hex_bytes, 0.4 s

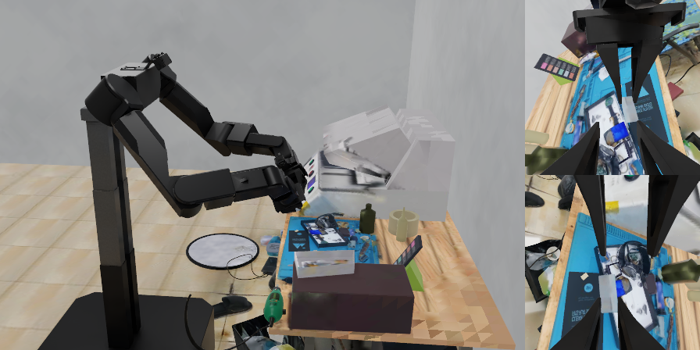R 113 734 1698, 38 68 62, 89 -46 -4, 16. L 117 706 1755, 20 43 -88, -88 48 4, 36. Camera 846, 0 34 94, 100 0 0

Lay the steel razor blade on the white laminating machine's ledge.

7F48007FE800800800FE3800800800800800800A3F
